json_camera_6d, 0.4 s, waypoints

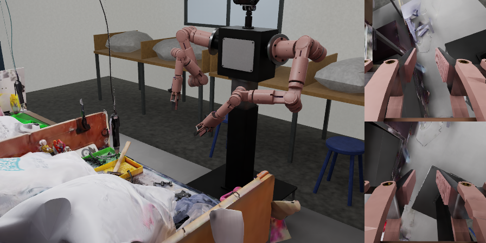R -47 -83 2267, -12 95 28, 34 -22 91, 33. L 88 67 1991, -50 51 70, 83 5 56, 30. Base. Camera 852, 0 -94 -34
{"right": {"position": [-0.047, -0.083, 2.267], "rotation": [-0.934, -0.200, 0.295, 0.337, -0.225, 0.914], "gripper": 0.033}, "left": {"position": [0.088, 0.067, 1.991], "rotation": [-0.252, -0.856, 0.451, 0.828, 0.051, 0.559], "gripper": 0.030}, "base": [0.000, 0.000, 0.000]}

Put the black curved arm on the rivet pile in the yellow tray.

{"right": {"position": [-0.047, -0.082, 2.267], "rotation": [-0.936, -0.200, 0.290, 0.332, -0.225, 0.916], "gripper": 0.033}, "left": {"position": [0.088, 0.067, 1.990], "rotation": [-0.252, -0.858, 0.448, 0.827, 0.050, 0.560], "gripper": 0.030}, "base": [0.021, 0.003, 0.000]}
